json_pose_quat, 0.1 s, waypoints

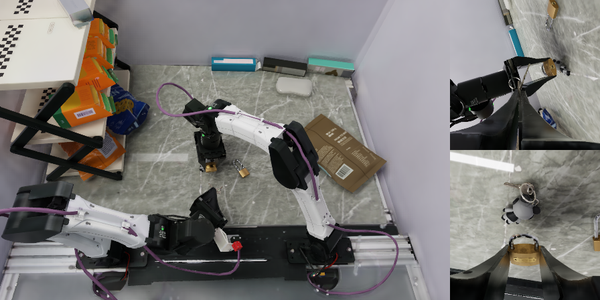R 280 23 57, 9 7 -99, 17 -98 -5, 37. L 136 12 140, 71 -60 -37, -20 33 -92, 2. Camera -202 26 943, 51 -5 -86, -3 -100 4
{"right": {"position": [0.280, 0.023, 0.057], "rotation": [0.029, -0.995, -0.083, -0.048], "gripper": 0.037}, "left": {"position": [0.136, 0.012, 0.140], "rotation": [0.267, -0.300, 0.771, -0.494], "gripper": 0.002}}

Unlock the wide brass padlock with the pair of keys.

{"right": {"position": [0.287, -0.001, 0.108], "rotation": [0.111, -0.962, -0.248, 0.017], "gripper": 0.000}, "left": {"position": [0.157, -0.001, 0.145], "rotation": [0.266, -0.300, 0.770, -0.496], "gripper": 0.000}}
